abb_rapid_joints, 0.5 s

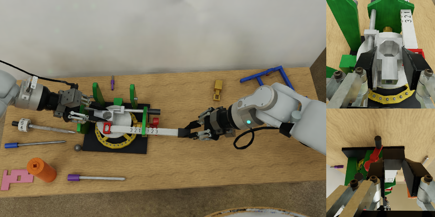R joints 5 39 -52 93 -143 21 39, 446 -46 321, 8 67 -74, -99 13 1, 26. L joints -20 -45 76 -49 -63 -29 74, 509 198 342, -9 -85 -53, -99 11 -1, 34. Camera 129 45 1214, 41 -3 -91, -6 -100 0
T_ROB_R: MoveAbsJ [4.9,39.4,-52.3,93.4,-142.8,20.9,39.0], vmax, fine, tool0;
T_ROB_R: g_MoveTo 25.9;
T_ROB_L: MoveAbsJ [-20.1,-44.6,76.2,-48.8,-63.5,-29.4,74.1], vmax, fine, tool0;
T_ROB_L: g_MoveTo 33.9;

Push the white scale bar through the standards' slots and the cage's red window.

T_ROB_R: MoveAbsJ [4.9,41.3,-52.2,93.3,-142.5,22.5,37.8], vmax, fine, tool0;
T_ROB_R: g_MoveTo 0.4;
T_ROB_L: MoveAbsJ [-20.1,-44.6,76.2,-48.9,-63.5,-29.3,74.1], vmax, fine, tool0;
T_ROB_L: g_MoveTo 0.0;
